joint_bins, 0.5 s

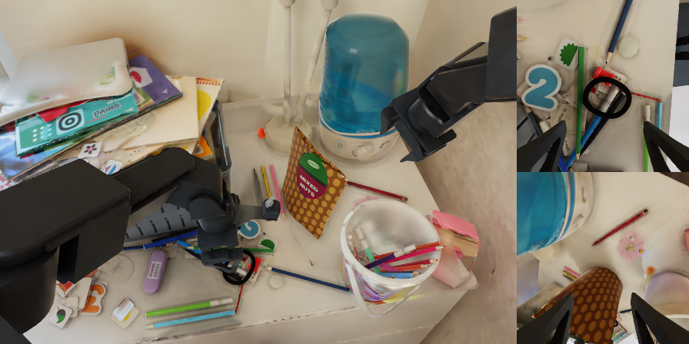R joints 64 172 0 -70 124 -22 23, 584 -247 197, 29 17 -94, -86 -38 -34, 57. L joints 81 -15 -111 55 71 -52 -45, 500 66 69, -10 -18 -98, -99 10 9, 78. Camera 114 82 765, 62 -11 -78, -17 -98 0

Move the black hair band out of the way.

128 128 128 128 128 128 128 148 123 134 128 117 122 123 134 203
